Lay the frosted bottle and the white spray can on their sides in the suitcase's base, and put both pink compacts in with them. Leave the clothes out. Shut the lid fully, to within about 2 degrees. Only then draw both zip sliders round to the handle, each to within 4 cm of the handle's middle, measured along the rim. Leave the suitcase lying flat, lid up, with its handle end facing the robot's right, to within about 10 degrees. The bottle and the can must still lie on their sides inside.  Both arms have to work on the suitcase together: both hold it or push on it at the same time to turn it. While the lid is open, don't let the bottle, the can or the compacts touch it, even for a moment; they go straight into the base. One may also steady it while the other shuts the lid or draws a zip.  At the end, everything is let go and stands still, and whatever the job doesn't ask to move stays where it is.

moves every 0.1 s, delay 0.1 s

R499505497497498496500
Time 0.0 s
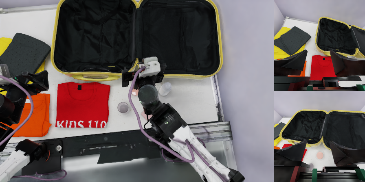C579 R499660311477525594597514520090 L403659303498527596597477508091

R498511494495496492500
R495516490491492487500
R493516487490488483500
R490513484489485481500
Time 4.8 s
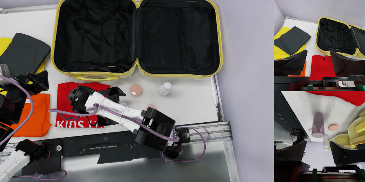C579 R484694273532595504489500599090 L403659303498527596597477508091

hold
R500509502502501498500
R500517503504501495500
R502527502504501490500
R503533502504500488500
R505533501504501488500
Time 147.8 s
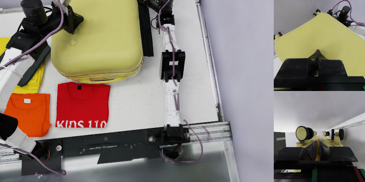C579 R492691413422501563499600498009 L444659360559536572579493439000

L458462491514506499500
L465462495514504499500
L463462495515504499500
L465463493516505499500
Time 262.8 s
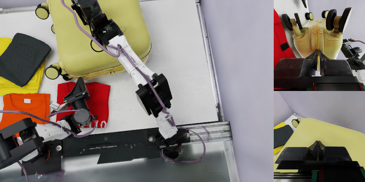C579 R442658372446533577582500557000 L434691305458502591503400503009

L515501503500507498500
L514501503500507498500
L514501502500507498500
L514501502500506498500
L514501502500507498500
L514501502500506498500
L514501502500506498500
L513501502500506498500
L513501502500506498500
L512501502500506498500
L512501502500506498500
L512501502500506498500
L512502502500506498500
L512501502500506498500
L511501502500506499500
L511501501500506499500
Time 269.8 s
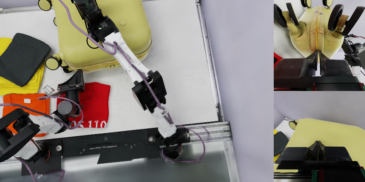C579 R444658378460532585590500543000 L433690315485502599498400502008

R502472497498503501500 L496501469497499508500
R498461494501506508500 L498489465497503512500
R496450490505508515500 L495481467498505518500
R493448480506511521500 L485476480498503524500
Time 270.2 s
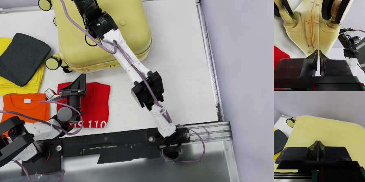C579 R446658377464540584592500539000 L439684308494500600497400500008

R491447470507511524500 L483478488498503529500
R490446470508509524500 L484496493496501529500
R489445467509509527500 L486500499495501532500
R490444468511511530500 L487499505495502534500
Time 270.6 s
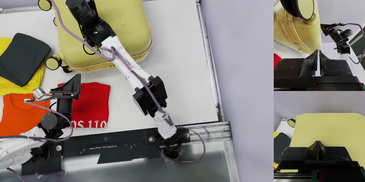C579 R447658369472541587596509527000 L440668303503493600507401492008

R492444475512509528500 L487500506496501530500
R492444470512509530500 L486492509497502529492
R493445469513511533500 L487495511496503532492
R494445474513509530500 L487504512495501529500
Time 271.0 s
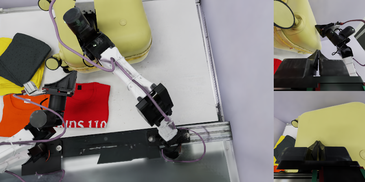C579 R447658360477538590596521516000 L439658304511491599525404489002

R495446468513509531500 L484499515496502529500
R496448467514509532500 L484502519495503531500
R497448473514508530500 L483508519494501528500
R499450468513508531500 L481504522495502528500
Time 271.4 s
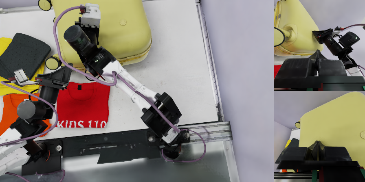C579 R449658350482532593593535506000 L437650310519493598543411485000

R499452467513509533500 L481507524495504529500
R500452472513507531500 L482510522495503525500
R502455467513507531500 L479512528494503526500
R503458467513508532500 L482519530492504528500
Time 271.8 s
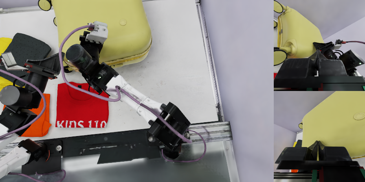C579 R450658340486527595587549499000 L433643316525496597558420481000

R504458471513507530500 L484521527492503525500
R505462468512507531500 L483518531494503525500
R507461469513509534500 L486518530494505526500
R507459474513508533500 L487516528495504523500
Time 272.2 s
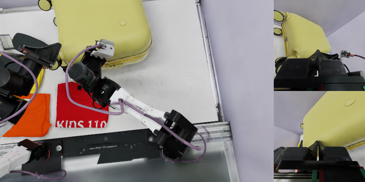C579 R453661329490522597580560494000 L431642325534504594570432478000

R509462472513508535500 L490515531495504524500
R510460474514510539500 L497516531495506525500
R508449479515509541500 L498516528496504522500
R507446481516510545500 L504520528496504523500
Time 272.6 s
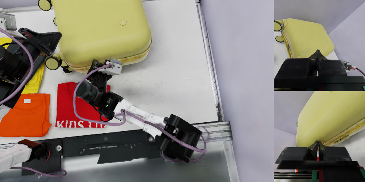C579 R458672319496522597576564489000 L433638334542511590578445470000

R508450484516511548500 L510524527496503523500
R509456486515510545500 L512520527497503522500
R508464488515510544500 L519522525498503522500
R507465493514510545500 L524526520498503522500
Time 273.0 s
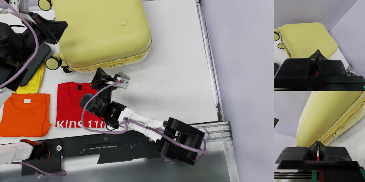C579 R462676312501517599563576486000 L438638342548518586583458463000

R507471494514510545500 L528525521499503522500
R506479496513509544500 L529527521500502523500
R505486497512509543500 L527530521500501524500
R505488498512509543500 L526531520500500524500
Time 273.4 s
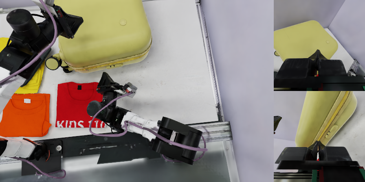C579 R468684310508513599548586485000 L453639346555523580582470452000

R500476500512507540500 L513529516500498520500
R499477500513506541500 L512531516500497521500
R498480500513507543500 L513533516501497522500
R499485500513507542500 L516531518503498522500
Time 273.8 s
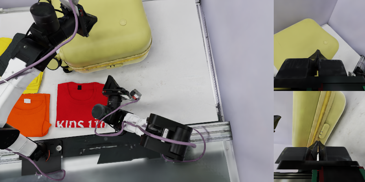C579 R472692308513511598534593485000 L464642349558529576582483445000

R484484499511504538500 L517537515502498519500
R470480498510502534500 L511541513502497516500
R453472498509498530500 L498540514501494512500
R441465500508497527500 L490536513501493509500
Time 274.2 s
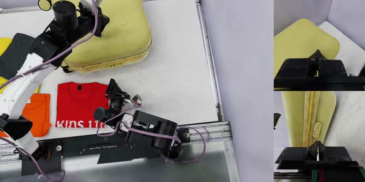C579 R471700307515510598523596486000 L474648351559534573579493439000

R444462501507497524500 L486533512501492508500
R444461500506497521500 L485532511501492507500
R445463499506496519500 L485527510501492507500
R448465499505496519500 L485521510502492506500
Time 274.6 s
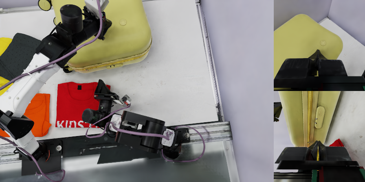C579 R458700306510510599518598488000 L475654352559536572579494439000

R448464500505496519514 L485516510502492505500
R451461502505497519509 L485515509502492506500
R452460502505497520508 L484514509502492506500
R463462502505498519500 L484514509502492506500
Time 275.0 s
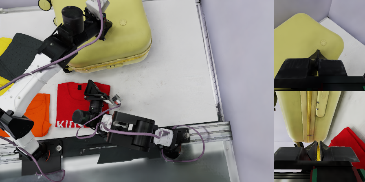C579 R446700306507510599516598489010 L475656352559536573579495439000

R470462505505499518500 L484514508502492506500
R474462509505500518500 L484514508501492506500
R473459511505501519500 L485512507501492505500
R476458512505501520500 L488502506502493503500
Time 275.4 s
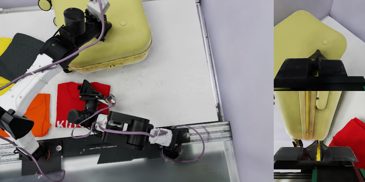C579 R441701306506509599517598490009 L474659353556537574580497440000

R479457513505501520500 L490501504501495502500
R484459514505502519500 L492501501500497502500
R485461516504503518500 L494501499
R485460517505503518500 L497501498
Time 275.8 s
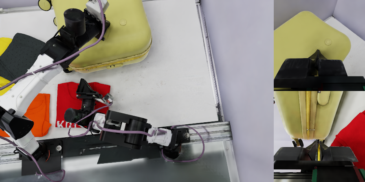C579 R438701307507509599516598490009 L472659354552536577583500444000

R485459516505503519500 L499501497
R487461513505502519500 L500501497
R487460511505501519500 L500501497
R487459509505501519500 L501501498
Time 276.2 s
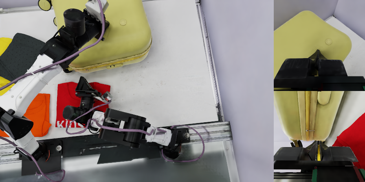C579 R438701310509509599517598489009 L471659354552537577583500445000

R487459508505501520500 L501501498
R487459508505501520500 L502501499
R487459508505501520500
R489461507505501519500
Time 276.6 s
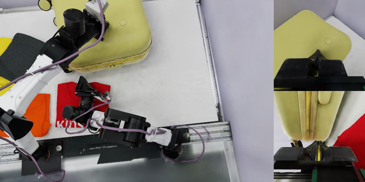C579 R437700310509509599515598490009 L471659354551537577583500445000

R492467505505500516500
R495473503504500514500
R496477501503500511500
R498483500502500508500
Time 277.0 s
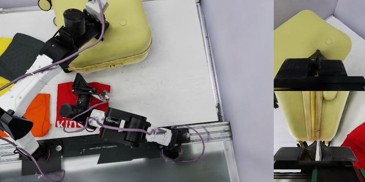C579 R435695312509507599505600492009 L471659354551537577583500445000

R498490500501500505500
R499497500
R499502500
R500503500
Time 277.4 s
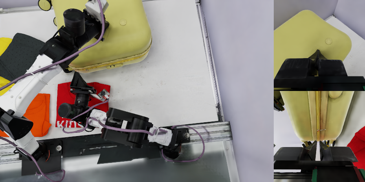C579 R434690312509506599499600494009 L471659354551537577583500445000

R500503500
R500503500
R500504500
R500504500
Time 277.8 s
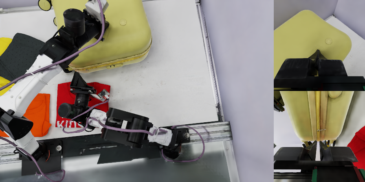C579 R434690312509506599498600494009 L471659354551537577583500444000

R500504500
R500504500
R500504500
R504503503 L498514496496500503500
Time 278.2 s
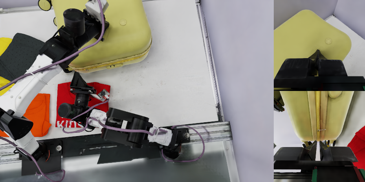C579 R434690312509506599498600494009 L471659354552538577583500444000

R509503506500501499500 L494528492491500506500
R511503508500502499500 L493537490488499508500
R512503508500503499500 L491546488486499510500
R511504505 L491550488485499510500
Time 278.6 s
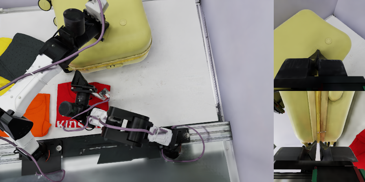C579 R436690314511506599498600494009 L471659353552538577583500444000

R510503502 L490553489484499511500
R510503500 L488554490484499511500
R511502500 L488555490484498512500
R512500500 L488556491485498511500
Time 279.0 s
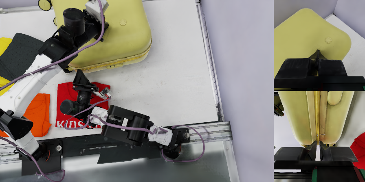C579 R438691315512507599499600494009 L471659353551540576583500444000

R513498500500501500500 L488556491485498511500
R515496501 L487556493485497511500
R517495501501502501500 L487556492485497511500
R520496502 L487556492485497511500
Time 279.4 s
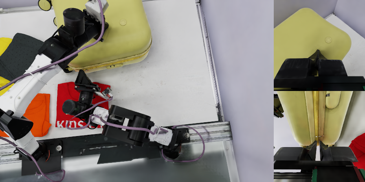C579 R439692315511507599500600493009 L471659353551540576583500444000

R523496504501504501500 L487556492485498511500
R529496506501505500500 L487556492485498511500
R536496508501507500500 L487556492485498511500
R542496510501508500500 L488555492486498511500
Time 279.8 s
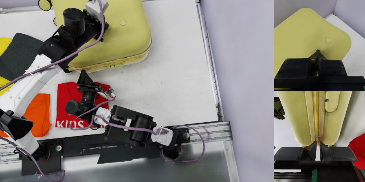C579 R442692314511507599499600493009 L471659353551540576583500444000

R545496511501509500500 L488554492486498511500
R547496513502510500500 L488554492486498511500
R548496513502511501500 L488554492486498511500
R550496514502512501500 L488554492486498511500
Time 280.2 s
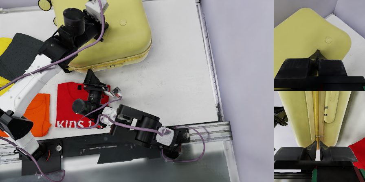C579 R450692315512508599499600492009 L471659353551540576583500444000

R551496515502512500500 L488554492486498511500
R553496515502513500500 L488554492485498511500
R554496516502514500500 L488554492486498511500
R554496516502515500500 L488554492486498511500
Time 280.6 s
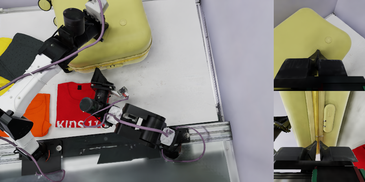C579 R458692317516508598499600492009 L471659353551540576583500444000

R555496517502515500500 L488554492485498511500
R555496517502516500500 L488554492485498511500
R556496517502516501500 L488554492486498511500
R556496517502516500500 L488554492486498511500
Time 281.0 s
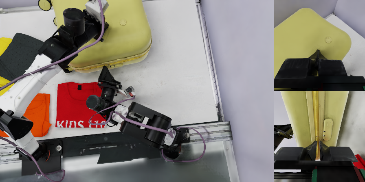C579 R467692319521508597499600492008 L471659353551540576583500444000

R557497514502516500500 L488554492485498511500
R556499511502516499500 L488554492485498511500
R556500511502516499500 L488554491485498511500
R557500511501517498500 L488554491485498511500
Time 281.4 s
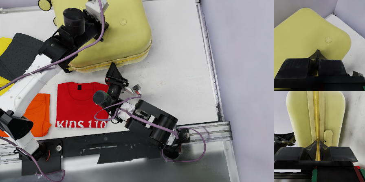C579 R476691322528508596496600493009 L471659353551540576583500444000

R558501510501517498500 L488554491485498511500
R558501510501517497500 L488554490485498511500
R557500509501517498500 L489554490485499511500
R555500508501517497500 L489554490485499511500
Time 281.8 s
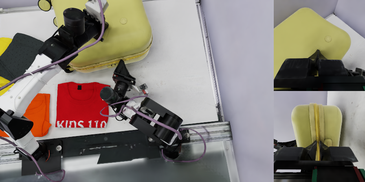C579 R486691325536508593495600493009 L471659353551540577583500445000

R553501507500516497500 L489554490485499511500
R549501506500514497500 L489554490485499511500
R545501505500513497500 L490554489485499511500
R537501503500511497500 L490554489485499511500
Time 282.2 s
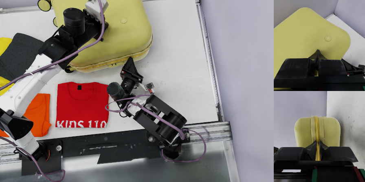C579 R496691328544508589495600494009 L470659353550540577583500445000

R530501501500509497500 L490554489485499511500
R523501499500507497500 L491552490486499510500
R519501498500506498500 L492551491486500509500
R516501497500505498500 L496540493490500507500
